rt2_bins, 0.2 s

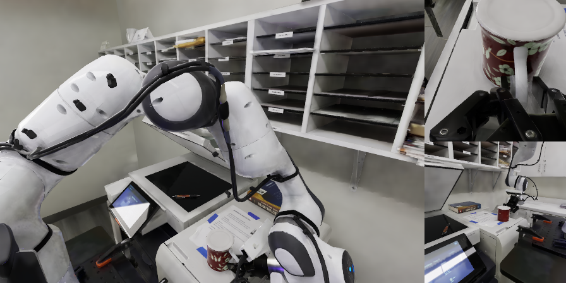R 421 -179 29, 0 81 -58, 100 1 0, 35. Camera 11 -460 616, 70 63 -34, 67 -74 -1

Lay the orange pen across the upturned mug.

0 128 128 128 128 128 128 153
